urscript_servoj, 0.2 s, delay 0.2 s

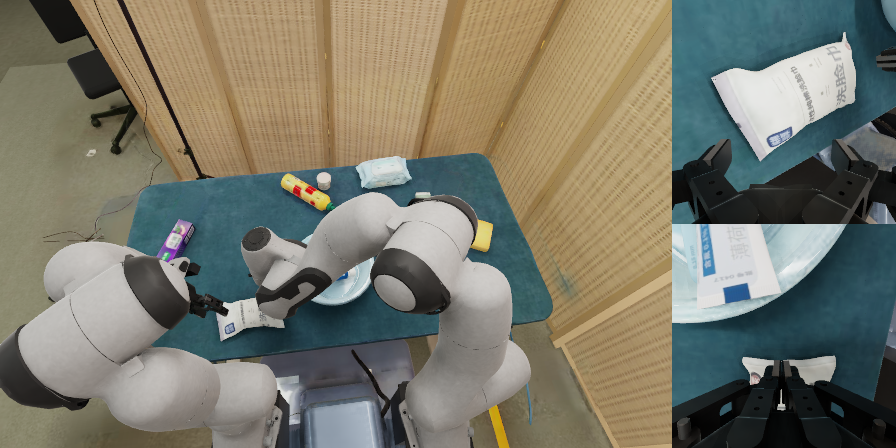R joints 22 21 31 -131 -18 146 102, 306 169 75, -3 -2 -100, -99 -16 3, 1. L joints 2 -7 33 -161 -22 132 17, 260 352 92, -10 -48 -87, -16 -86 49, 85. Camera -134 0 1126, 55 -1 -83, -4 -100 -1
servoj([0.3800, 0.3598, 0.5352, -2.2949, -0.3071, 2.5528, 1.7753]) # right
rq_move(251) # right
servoj([0.0315, -0.1166, 0.5739, -2.8141, -0.3777, 2.3012, 0.3039]) # left
rq_move(1) # left

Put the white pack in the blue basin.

servoj([0.3850, 0.3566, 0.5199, -2.3086, -0.3316, 2.5958, 1.7797]) # right
rq_move(255) # right
servoj([0.0250, -0.0957, 0.5813, -2.8029, -0.3973, 2.2986, 0.3559]) # left
rq_move(0) # left
